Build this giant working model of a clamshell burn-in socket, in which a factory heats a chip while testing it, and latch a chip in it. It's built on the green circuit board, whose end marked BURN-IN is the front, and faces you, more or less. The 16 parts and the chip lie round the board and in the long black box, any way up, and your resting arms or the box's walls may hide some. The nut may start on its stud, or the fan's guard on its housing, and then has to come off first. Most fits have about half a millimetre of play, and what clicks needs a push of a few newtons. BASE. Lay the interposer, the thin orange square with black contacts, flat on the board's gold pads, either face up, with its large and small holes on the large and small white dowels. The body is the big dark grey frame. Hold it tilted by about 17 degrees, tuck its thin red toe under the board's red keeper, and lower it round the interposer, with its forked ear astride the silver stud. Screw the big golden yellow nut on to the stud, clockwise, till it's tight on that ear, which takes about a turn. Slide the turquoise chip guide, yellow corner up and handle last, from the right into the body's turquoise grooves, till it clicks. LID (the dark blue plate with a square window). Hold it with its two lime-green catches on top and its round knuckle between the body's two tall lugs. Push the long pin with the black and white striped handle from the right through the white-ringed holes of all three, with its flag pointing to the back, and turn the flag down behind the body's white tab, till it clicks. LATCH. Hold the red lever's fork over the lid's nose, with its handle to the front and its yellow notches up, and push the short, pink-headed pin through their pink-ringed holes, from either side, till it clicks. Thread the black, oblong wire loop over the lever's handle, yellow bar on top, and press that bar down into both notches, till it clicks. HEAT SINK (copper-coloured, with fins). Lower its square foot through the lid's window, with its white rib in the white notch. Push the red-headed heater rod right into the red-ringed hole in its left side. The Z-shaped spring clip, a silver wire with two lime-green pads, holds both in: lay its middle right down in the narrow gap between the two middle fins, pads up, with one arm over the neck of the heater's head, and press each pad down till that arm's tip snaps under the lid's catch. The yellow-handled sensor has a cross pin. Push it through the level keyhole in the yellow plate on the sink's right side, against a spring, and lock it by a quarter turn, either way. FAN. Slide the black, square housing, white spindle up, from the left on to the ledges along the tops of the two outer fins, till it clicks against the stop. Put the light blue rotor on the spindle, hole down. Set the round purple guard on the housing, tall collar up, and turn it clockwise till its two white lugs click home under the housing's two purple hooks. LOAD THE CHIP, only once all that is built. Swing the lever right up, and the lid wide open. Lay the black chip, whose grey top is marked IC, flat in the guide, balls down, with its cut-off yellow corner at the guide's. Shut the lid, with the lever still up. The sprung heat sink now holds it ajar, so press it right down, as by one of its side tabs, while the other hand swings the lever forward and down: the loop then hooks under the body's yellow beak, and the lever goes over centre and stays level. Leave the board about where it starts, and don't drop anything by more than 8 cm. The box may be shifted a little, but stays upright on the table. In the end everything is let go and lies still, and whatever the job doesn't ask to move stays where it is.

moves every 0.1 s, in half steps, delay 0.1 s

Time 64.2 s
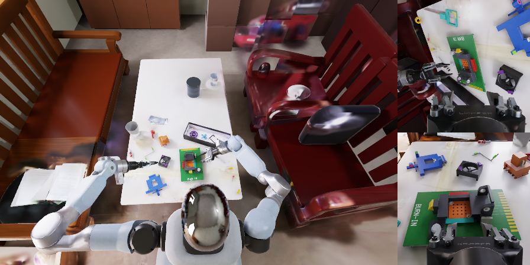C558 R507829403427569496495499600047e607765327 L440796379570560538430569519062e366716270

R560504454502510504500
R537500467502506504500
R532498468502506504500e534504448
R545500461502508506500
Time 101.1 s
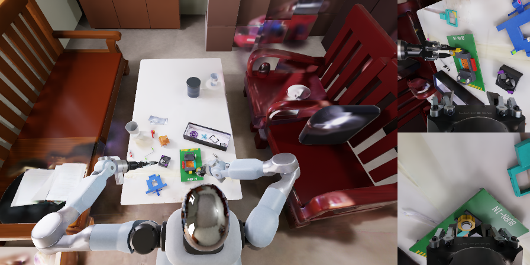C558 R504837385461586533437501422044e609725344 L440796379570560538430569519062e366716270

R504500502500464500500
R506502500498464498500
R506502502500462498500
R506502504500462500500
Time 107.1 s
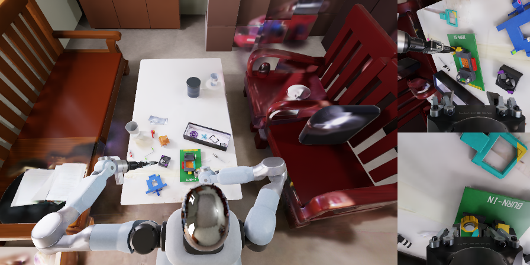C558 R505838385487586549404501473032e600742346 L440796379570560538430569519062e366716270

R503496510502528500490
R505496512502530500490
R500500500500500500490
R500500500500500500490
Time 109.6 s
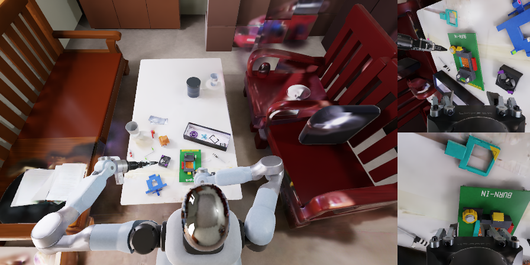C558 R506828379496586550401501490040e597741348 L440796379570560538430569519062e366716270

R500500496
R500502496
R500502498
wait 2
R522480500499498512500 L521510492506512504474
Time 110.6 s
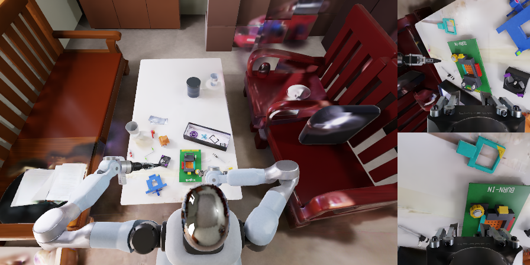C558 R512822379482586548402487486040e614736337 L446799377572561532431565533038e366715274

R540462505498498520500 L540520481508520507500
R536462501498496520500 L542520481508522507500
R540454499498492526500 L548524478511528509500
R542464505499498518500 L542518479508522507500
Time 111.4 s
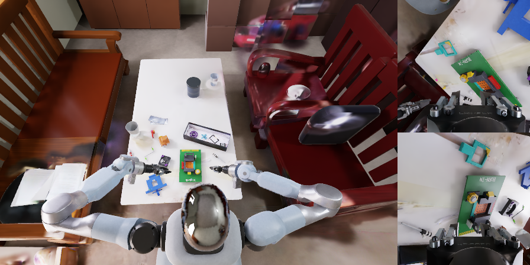C558 R528807378450576541414454480040e641723302 L462807370574565518441549563037e368712289

R546454505496494526500 L548524478511528509500
R549468514499498518500 L540518477508522507500
R545468513499498518500 L540520479508522507500e515486543
R548458504496494526500 L548526478511528509500e520484556
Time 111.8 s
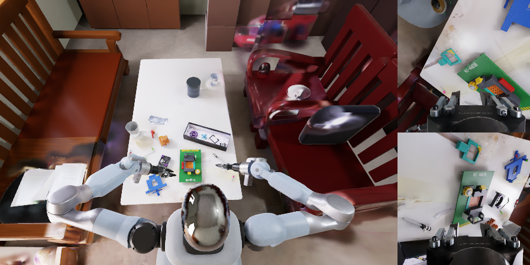C558 R535798377434566536425438477040e644719289 L470812367572569510450541577037e371710298

R549470514499498516500 L540516481510522507500
R525490512 L538518481510522507500
R504496504 L548528476513528509500
L563530469513534509500
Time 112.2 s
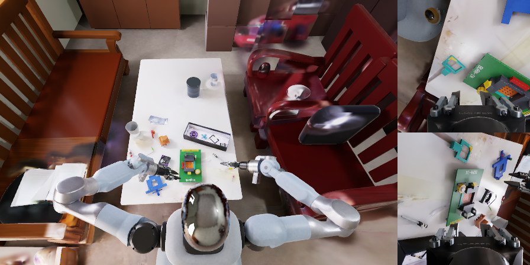C558 R541794379429561535430432477040e645718284 L477815364569572505461532587037e374709306

L563528469513534511500
L562528473515534511500
L562526471515536509500
L560528470515536509500
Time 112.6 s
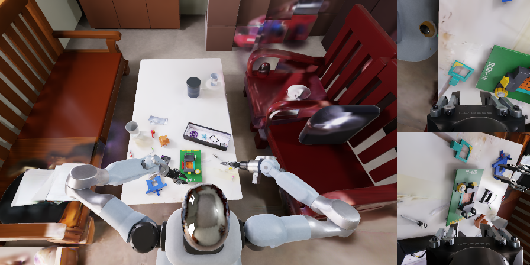C558 R541794379429561535430432477040e645718284 L489822359563577497482519597037e382708320

L562528473515534511500
L540516481508520507500e541492545
L534512480506518504500e537492537
L531518486510520507500
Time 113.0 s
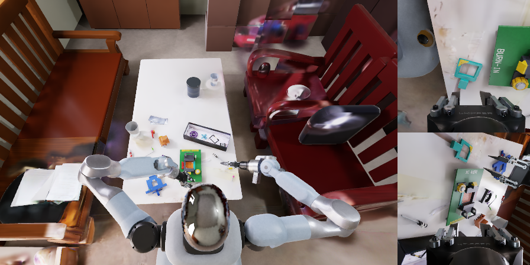C558 R541794379429561535430433477040e645718284 L499826355557582491501510599037e392707331

L535516485510522507500
L521510490506512504500
L517508493504508502500
L519510491504510502500
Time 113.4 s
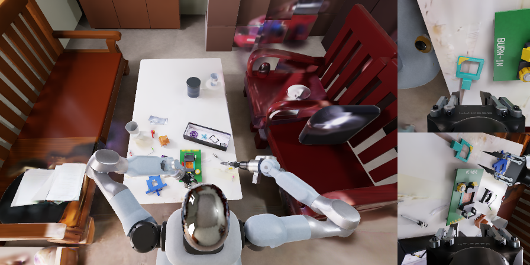C558 R542794379429561535430433477040e645718284 L504829353553584490512505599037e398706338

L521510490506512502500
L514508495506510502500
L512506495502506502500
L512506495502506502500
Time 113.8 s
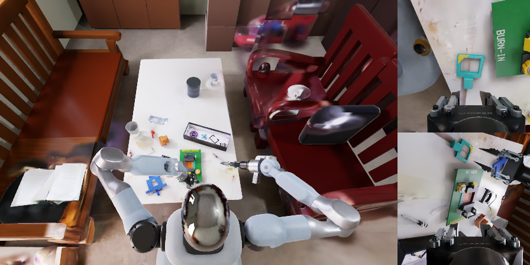C558 R542794379429562535430433477040e645718284 L507830351551585489518502598037e402707341

L510506495504506502500
L510506497504506502500
L511504493502506502500
L508502495
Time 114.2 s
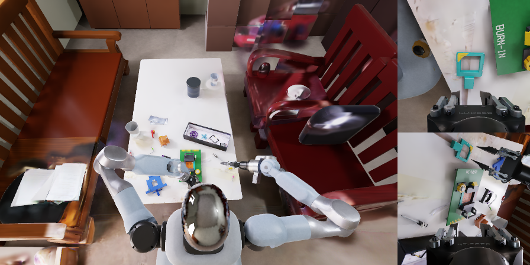C558 R542794379429562535430433477040e645718284 L509831350549587489523500597037e405707343

hold
hold
hold
L508526501
L512546499
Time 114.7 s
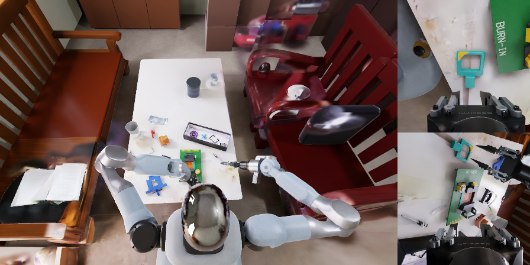C558 R542794379429562535430433477040e645718284 L510832350548587489523500597037e406707343

L510548497
L508538497
L508532499
L506526498
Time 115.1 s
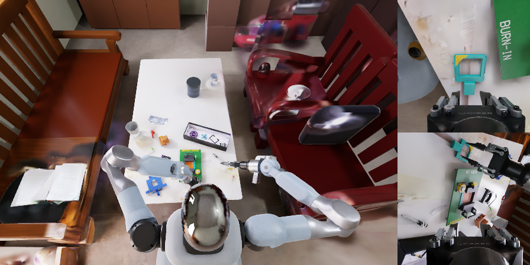C558 R542794379429562535430433477040e645718284 L513841350549587489523500597037e410713346

L504522498
L502516498
L502512498
L504512498
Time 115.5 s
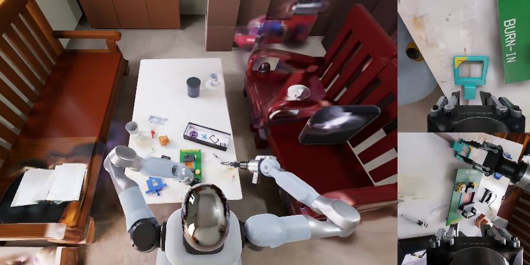C558 R542794379429562535430433477040e645718284 L513844350549587489523500597037e411716347

L504514498
L504514498
L504512498
L502506498500498500463
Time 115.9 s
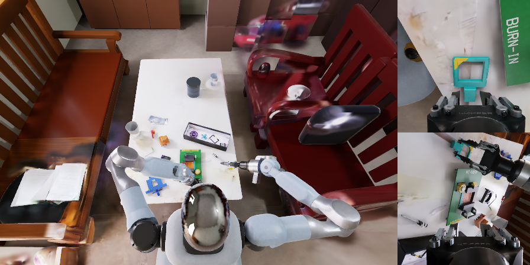C558 R542794379429562535430433477040e645718284 L514846350548587489523500597037e413717348

L500502498500498500463
L500500498500500500475
L500500498500500500480
L500500498500500500480
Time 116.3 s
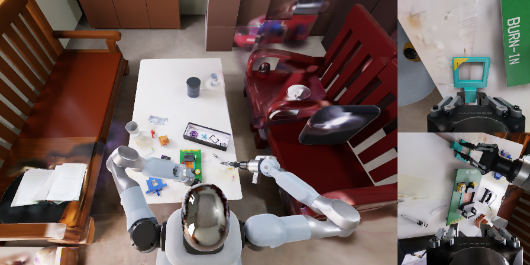C558 R542794379429562535430433477040e645718284 L515847350548587489523499597021e413717348

L500500498500500500480
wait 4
L500468500
L500434502
L507434535502496498490
L509456561502492498490
L505476565502492500490
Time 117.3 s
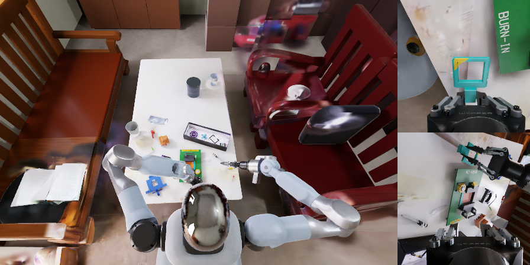C558 R542794379429562535430433477040e645718284 L515837354549587490520500598021e411712347

L505484571502490500490
L506490575500488500490
L506492583502488500490e523492512
L504496552502494500490e517492509
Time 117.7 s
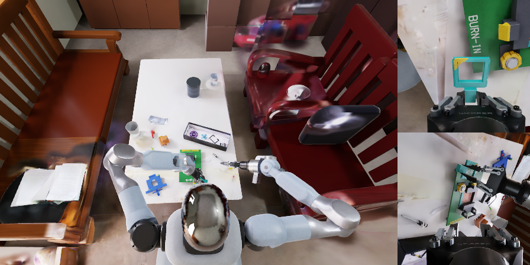C558 R542794379429562535430433477040e645718284 L516834365550587493513500599021e412711348

L502496552502494500490
L503496564500490500490
L508494581500488500490
L506496551500492500490
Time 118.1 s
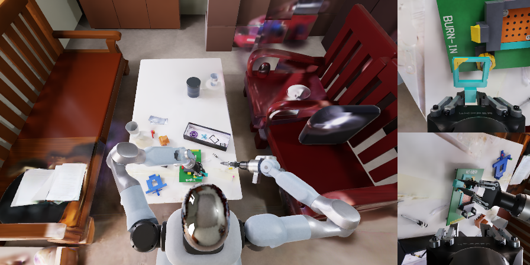C558 R542794379429562535430433477040e645718284 L517834377550587496508500600021e416711349

L504496550502492500490
L504498554500492500490
L505496561500492500490
L504496550500492500490
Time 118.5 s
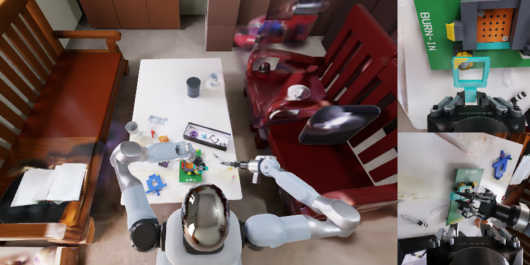C558 R542794379429562535430433477040e645718284 L518833388550587499502500600021e419712351

L503496534
L502508520
L503516514500498498490
L503518510
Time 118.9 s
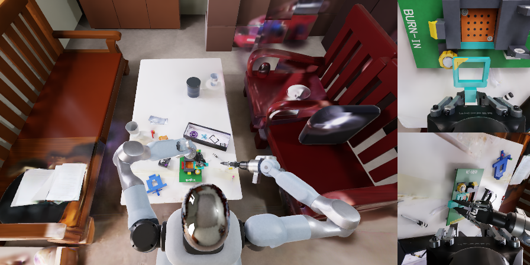C558 R542794379429562535430433477040e645718284 L518834393550586500499501600021e421713352

L501514510e512504505
L501512508e512500505
L497512510
L499510510502498500490
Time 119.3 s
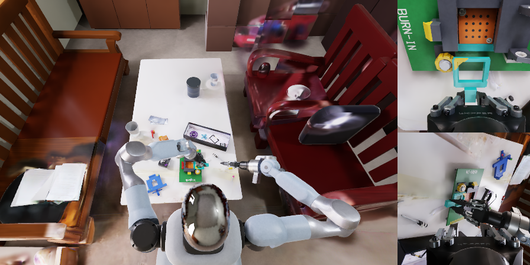C558 R542794379429562535430433477040e645718284 L519837394551586500499501600021e423715353

L500512506
L500510504
L500504504
hold
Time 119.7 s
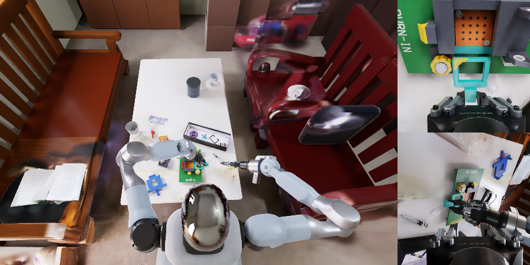C558 R542794379429562535430433477040e645718284 L518838395551586501498500600021e423716353

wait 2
L498504502
L494508502
L492512499
L492512499
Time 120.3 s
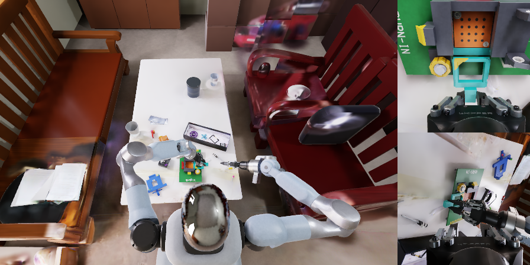C558 R542794379429562535430433477040e645718284 L518839395551586501498500600021e423716353

L494508502
L496504502
L496502502
L496502502
L496502502
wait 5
L494502500
L490502499
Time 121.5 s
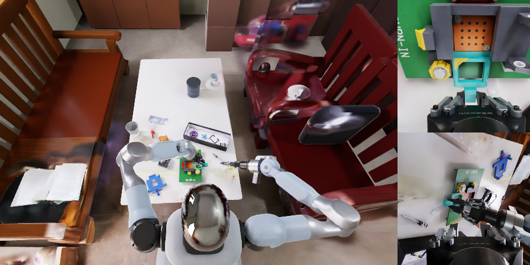C558 R542794379429562535430433477040e645718284 L517841396551586501498500600021e423717353

L488500499
L492500497
L490500497
L488500497
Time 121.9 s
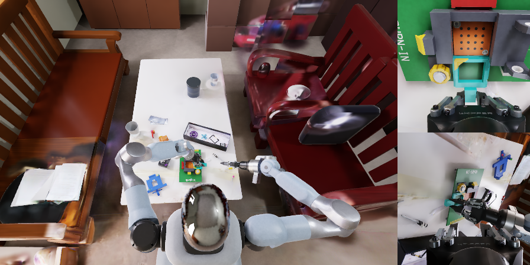C558 R542794379429562535430433477040e645718284 L516841396551586501498500600021e422717352

L484500499
L492498499
L492498499
L488498499
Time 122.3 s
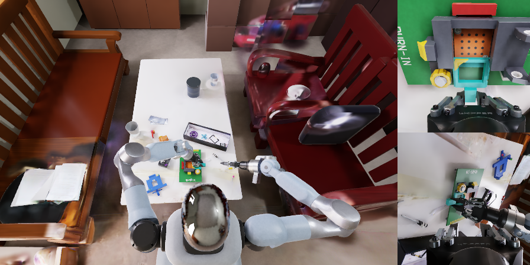C558 R542794379429562535430433477040e645718284 L513841396551586501498500600022e421717352

L486498499
L492498499
L490498499
L488498501
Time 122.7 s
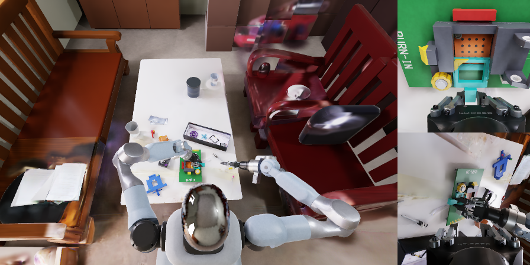C558 R542794379429562535430433477040e645718284 L512841395551586501498500600022e420716351

L484498501
L490498501
L488498501
L486500501
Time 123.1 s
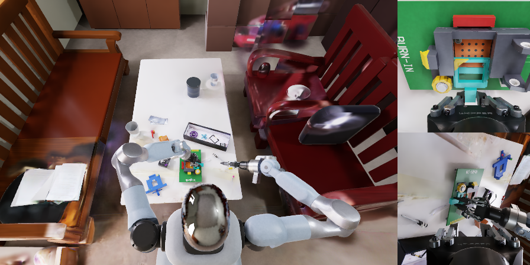C558 R542794379429562535430433477040e645718284 L510841395551586501498500600022e418716351

L484500501
L488500501
L488500501
L484500501
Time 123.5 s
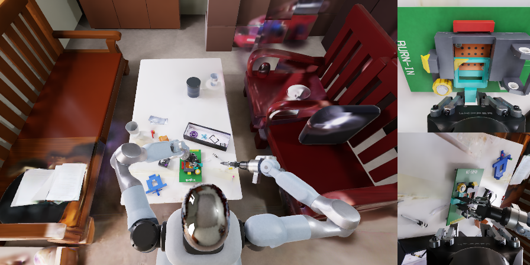C558 R542794379429562535430433477040e645718284 L508841395551586501498500600022e417716350

L482500501
L488500501
L488500501
L484500501
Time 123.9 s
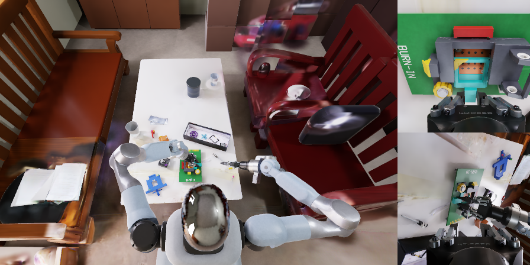C558 R542794379429562535430433477040e645718284 L506841395551586501498500600022e416715350

L482500501
L488500501
L488500501
L486500501
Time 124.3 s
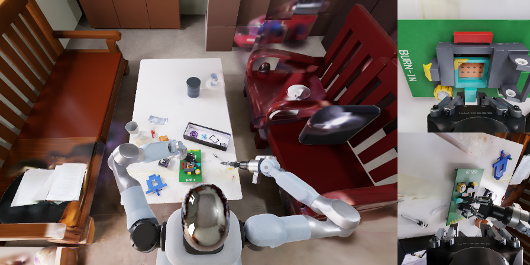C558 R542794379429562535430433477040e645718284 L504841395551586501498500600022e415715349

L482500501
L486500501
L488500501
L488502501
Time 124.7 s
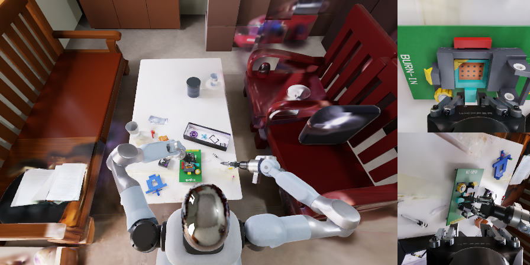C558 R542794379429562535430433477040e645718284 L503841395551586501498500600022e414715349

L486502501
L486502501
L488502499
L490502499
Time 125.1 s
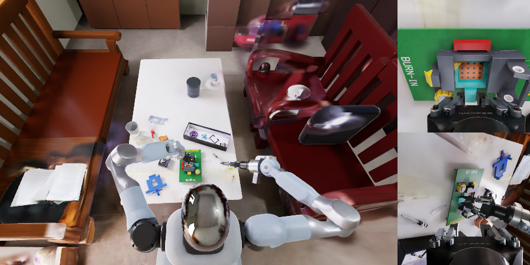C558 R542794379429562535430433477040e645718284 L502840395552586501498500600022e413715348

L490504499
L490504499
L490502501
L490502501
L490502499
L490502499
L494502500500500502514
L500500500500500500510
L500500500500500500508
L508496501
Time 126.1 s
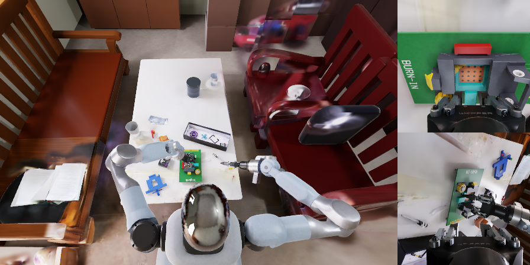C558 R542794379429562535430433477040e645718284 L500841395551586501498500600030e413714348

L502486502
L496476502
L478450502
L468428500
L480448502
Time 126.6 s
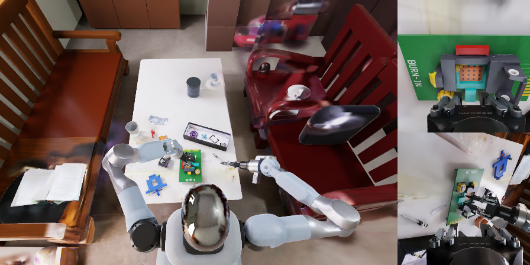C558 R542794379429562535430433477040e645718284 L495834395551586501498500600030e410711346

L500478500
L506496494
L506496496
L504496498
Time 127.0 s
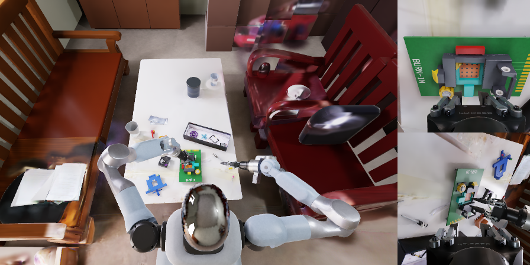C558 R542794379429562535430433477040e645718284 L495832395551586501498500600030e407708345

L504496500
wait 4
L523498508502486496492
L545498515505472492492
L556500506505470490494
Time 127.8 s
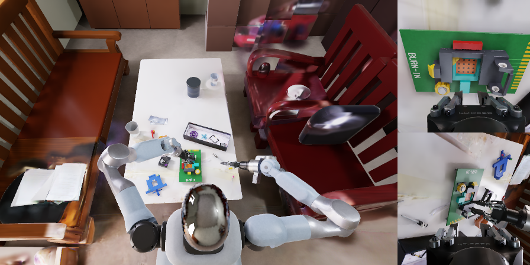C558 R542794379429562535430433477040e645718284 L498830398552585507491498600027e407709345

L556502504503470492500
L558500506503468492500
L560498509505470490500
L562500505503470490500
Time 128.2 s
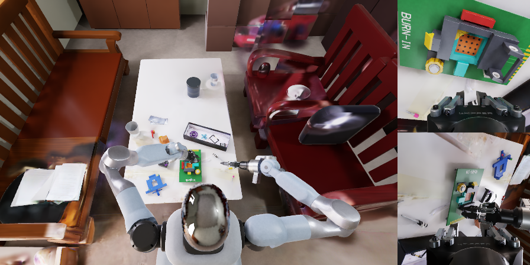C558 R542794379429562535430433477040e645718284 L509830402553581523467495594023e407714345

L560500505503470490500
L562500505505470490500
L560500505503470490500e535528519
L540502497500484494500e527508514
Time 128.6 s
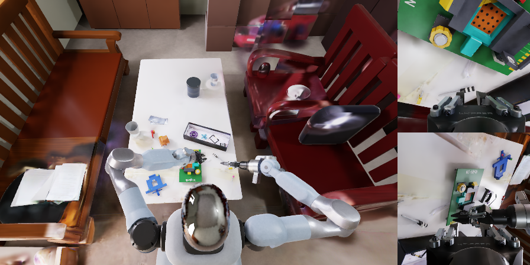C558 R542794379429562535430433477040e645718284 L520829405551577539445494583023e411721347

L530502500502486496500
L525502510502480496500
L540502499502484494500
L524500500502490496500e525498512
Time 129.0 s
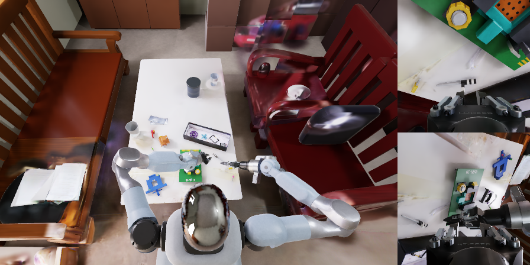C558 R542794379429562535430433477040e645718284 L527829407548574547434495575023e416724349

L518504497500492496500e525492512
L514500505502490498500
L514502503500490498500
L514504503500492498500
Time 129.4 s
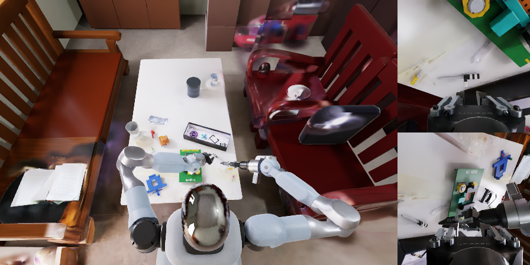C558 R542794379429562535430433477040e645718284 L531828408546572551429496570023e421724352

L512502505500492498500e521496510
L512502503500492498500e523492510
L508500505502494500500
L506502504502494498500
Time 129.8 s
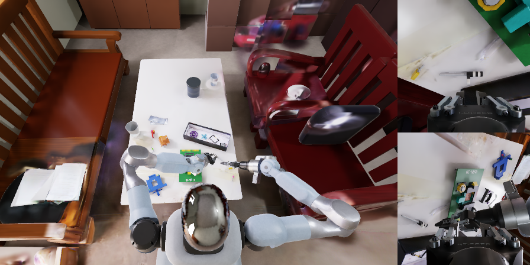C558 R542794379429562535430433477040e645718284 L534828408545571554425497566023e425725353

L504502504
L502504500
hold
hold
